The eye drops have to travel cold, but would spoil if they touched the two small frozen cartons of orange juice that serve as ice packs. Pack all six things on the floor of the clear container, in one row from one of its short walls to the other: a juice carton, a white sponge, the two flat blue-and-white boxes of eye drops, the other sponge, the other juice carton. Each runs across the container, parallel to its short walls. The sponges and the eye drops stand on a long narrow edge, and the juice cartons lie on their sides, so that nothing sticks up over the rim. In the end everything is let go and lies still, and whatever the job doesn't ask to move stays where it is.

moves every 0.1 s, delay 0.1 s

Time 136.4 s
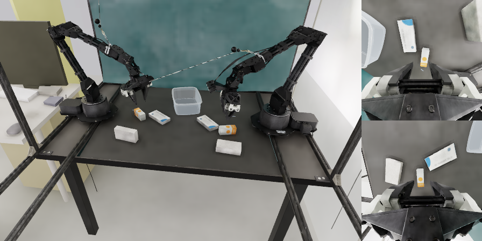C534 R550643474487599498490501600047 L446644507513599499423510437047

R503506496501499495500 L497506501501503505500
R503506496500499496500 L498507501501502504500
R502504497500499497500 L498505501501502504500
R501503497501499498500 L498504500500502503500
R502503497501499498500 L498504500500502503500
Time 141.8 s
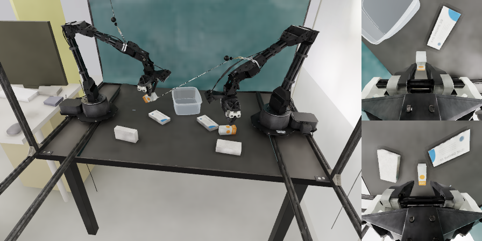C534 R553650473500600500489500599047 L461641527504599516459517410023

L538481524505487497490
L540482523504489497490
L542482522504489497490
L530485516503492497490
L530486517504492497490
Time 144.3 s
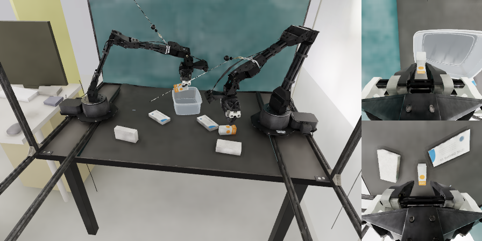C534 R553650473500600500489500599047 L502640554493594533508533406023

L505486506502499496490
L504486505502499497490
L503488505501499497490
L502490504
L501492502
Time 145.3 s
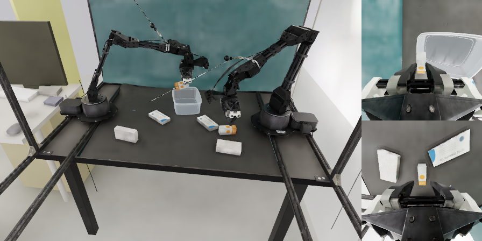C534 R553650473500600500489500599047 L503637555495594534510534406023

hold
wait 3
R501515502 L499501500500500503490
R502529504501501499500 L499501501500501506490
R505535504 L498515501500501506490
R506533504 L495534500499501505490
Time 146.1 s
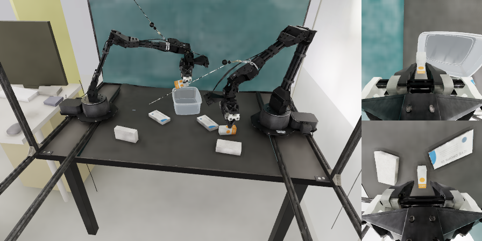C534 R553654473499600500489500599047 L503635555493594534510534407023

R504524502 L496544500499501504490
R502516501501500500500 L496549499499501504490
R503510501 L495550499499500504490
R505506500 L493551498499499505490
R506505500 L493543499499499504490
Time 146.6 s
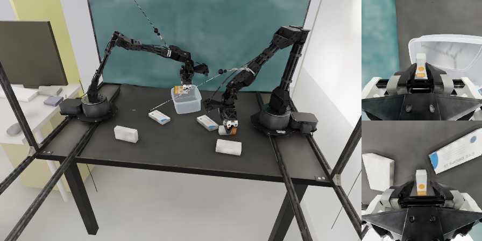C534 R552661473498600500489500599047 L503648555493594534508535407022

R506504500 L494536499499500504490
R506504500 L497527500499500503490
R506504501 L499520501500500502490
R505503500 L499515501
R502502500 L497513501
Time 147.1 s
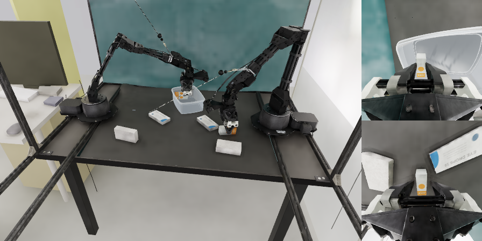C534 R553662473499600501489499599047 L503656555493594534509534407023

L496513500
L497512500
L496512500
L496512500
R500500500500500500460 L497509500500500502514
R500500500500500500460 L497508500500500502509
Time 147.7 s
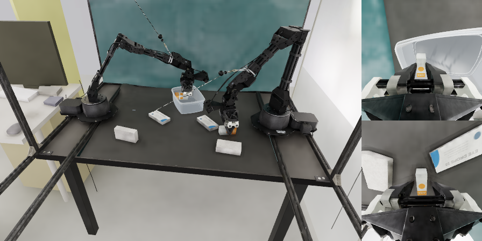C534 R553662473500600501489499599040 L504657555493594534509535407023

R500500500500500500468 L497507501499500502506
R500500500500500500478 L499502500
R500500500500500500478
R500500500500500500478
L503485494500501499500
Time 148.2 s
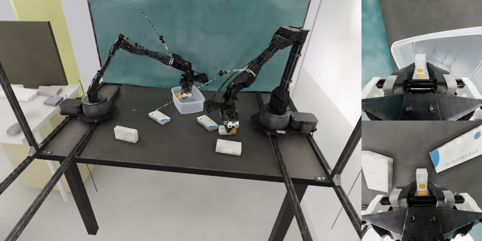C534 R553662473500600501489499599023 L503659556491594534508534406032

L505473490500501498500
L506460487500501497500
L509448485501502496500
L509455488501501495500
R500490500 L499460485499506495532
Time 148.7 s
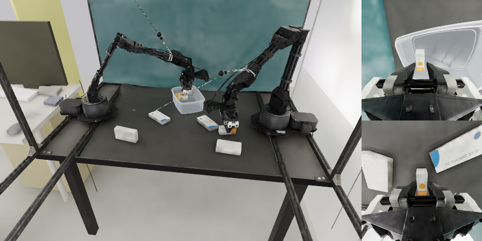C534 R553662473500600501489499599023 L502651552490594533507534406031

R501481500 L489463481497511494532
R504470506498500500490 L482467477495514493520
R504463511496500501490 L480474475494516492500
R502468511496501502490 L485482480496512493500
R506473518494501502490 L487487482496511494500
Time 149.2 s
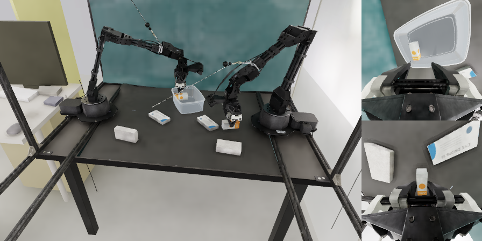C534 R557654476502600499488501599023 L497640544501596528493528404062

R511476524493501501490 L486491483495511494500
R515477530492502500490 L485491482495512494500
R513485521494502500490 L490492487497508495500
R500486522494501500490 L489493486496509495500
R489485525493500500490 L486494484495511495500
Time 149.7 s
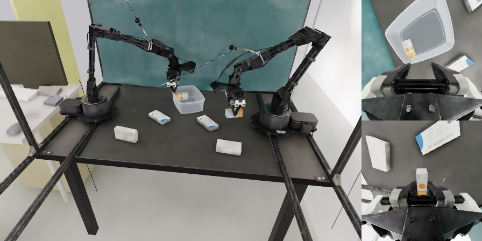C534 R562645486502599489488511599023 L490639537511597521478523405062

R482482534492502500490 L484494482494512495500
R485487523494502500490 L490495488496508496500
R479489519495501500490 L490496488496507496500
R469489518496500501490 L487497486495509496500
R463488523495501501490 L484497484494511496500
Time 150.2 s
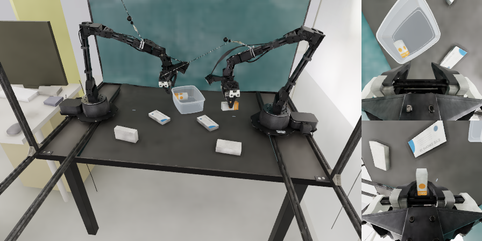C534 R556641495504598481490519598023 L484638531518598513466518408062

R472490518497501501490 L489497489495508497500
R471490517497500501490 L489497489495507497500
R466490517497500502490 L486498488495508497500
R460489520497500502490 L483498485494510497500
R471491516497500502490 L488499489495507498500
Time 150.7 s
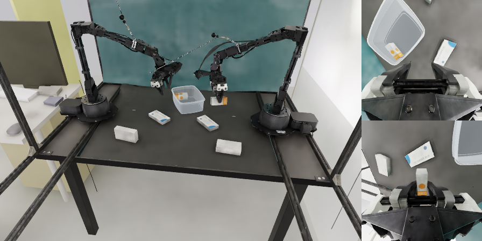C534 R541638503504597476491524597023 L477637524523597501450513414062

R470491515497500502490 L488501489494507498500
R465489517497500502490 L486503487493508498500
R460488520497500502490 L483504485493510497500
R470489515498500502490 L488503489495507498500
R470490515498500502490 L488507489494506499500
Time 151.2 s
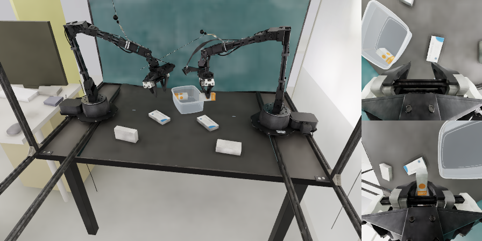C534 R530636509505596472491528596023 L471638519525597492440508421062

R465489517497500503490 L485513486493508499500
R463489519497500503490 L484515485493509499500
R471490516498500502490 L488512488494506499500
R476493513 L493515493496503499500
R478495511499500503490 L496518495497502500500
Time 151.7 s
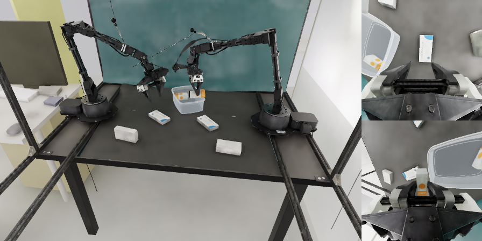C534 R517636515506595469491532594023 L465643513524595481430504429062

R480496510498500503490 L497519497
R483495510498500503490 L496519498498500501500
R485493508499500503490 L497516498498500501500
R487493508500500503490 L498514498
R489492506500500503490 L498513498498500501500
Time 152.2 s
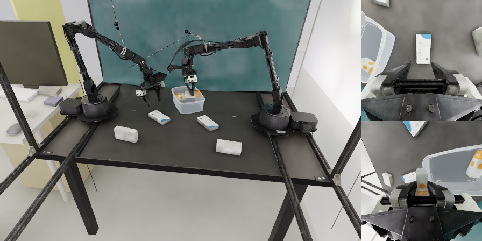C534 R511638518506594467491534594023 L464649512525595479428504431062

R489492506500500504490 L498513498
R489492506499500504490 L497513498498501502500
R490491506499500503490 L497512499
R492490506500500503490 L498509500
R494489504500500503490 L499507500
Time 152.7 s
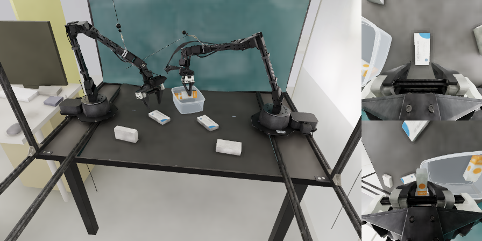C534 R508639519506594466491535593023 L464652511524594478427503432062

R496490503500500504490 L499505500
R496489503500500504490 L498505500
R497489503500500503490 L498505500
R497489503501500503490 L498505500
R497490503501500503490 L500503500
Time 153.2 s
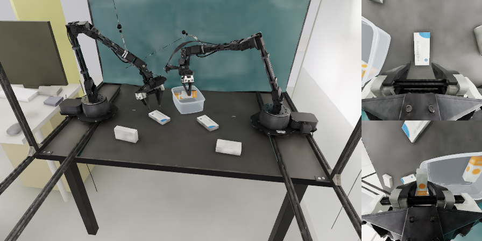C534 R507638520506594466491535593023 L463653511524594477427502432062

R498492502
R498492501
R499493501
R499495500
R500498500
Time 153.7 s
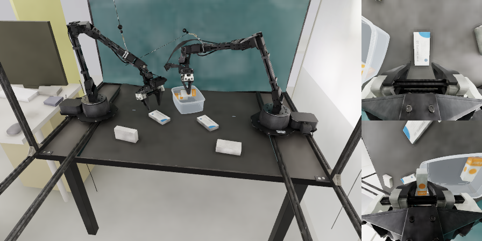C534 R507637520504594466491534594023 L463654511523595477427501431062

hold
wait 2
R509500506499494501490
R519500512499488501490
R521511514498488500490
R519522512498490498490
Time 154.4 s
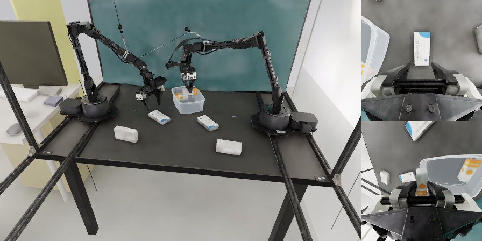C534 R509636523504594466480534592023 L463654511523595477427501431062

R512534505498495497490
R507543500498498497490
R505551497498499497490
R504552496498500497490
R504539496498500496490
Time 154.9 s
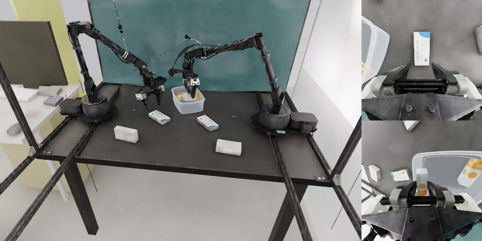C534 R512647526506594466474535590023 L463654511523595477427501431062

R504532497499500497490
R505531496498500497490
R504522492499499498490
R504511488
R502507487499501498490
